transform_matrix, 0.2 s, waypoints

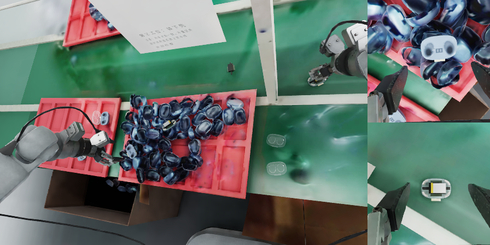R 700 -313 96, 40 23 -89, 50 -87 0, 70. L 397 364 127, 10 -11 -99, -79 -61 -1, 73. Camera 304 -200 861, 25 38 -89, 11 -93 -36
right matrix: 0.768 0.501 0.399 0.700 0.446 -0.865 0.229 -0.313 0.460 0.002 -0.888 0.096; gripper: 0.070
left matrix: 0.603 -0.792 0.096 0.397 -0.784 -0.611 -0.114 0.364 0.149 -0.007 -0.989 0.127; gripper: 0.073

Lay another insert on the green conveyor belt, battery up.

right matrix: 0.768 0.502 0.398 0.700 0.447 -0.865 0.228 -0.312 0.458 0.002 -0.889 0.095
left matrix: 0.616 -0.782 0.099 0.395 -0.776 -0.623 -0.095 0.362 0.136 -0.018 -0.991 0.125; gripper: 0.074
